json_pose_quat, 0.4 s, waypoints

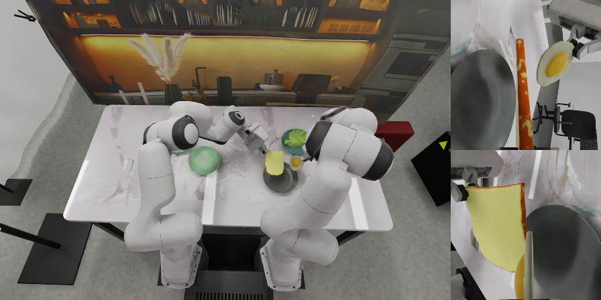R 401 -350 145, -19 76 -62, 15 -61 -78, 4. L 455 -168 127, -66 -66 -35, -24 -25 94, 8. Camera -199 -8 1183, 53 3 -85, 2 -100 -2
{"right": {"position": [0.401, -0.350, 0.145], "rotation": [0.430, -0.894, -0.112, 0.055], "gripper": 0.004}, "left": {"position": [0.455, -0.168, 0.127], "rotation": [0.526, 0.760, -0.313, -0.220], "gripper": 0.008}}

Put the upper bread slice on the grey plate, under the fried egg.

{"right": {"position": [0.400, -0.350, 0.144], "rotation": [0.432, -0.893, -0.112, 0.052], "gripper": 0.001}, "left": {"position": [0.450, -0.170, 0.120], "rotation": [0.525, 0.760, -0.313, -0.222], "gripper": 0.009}}
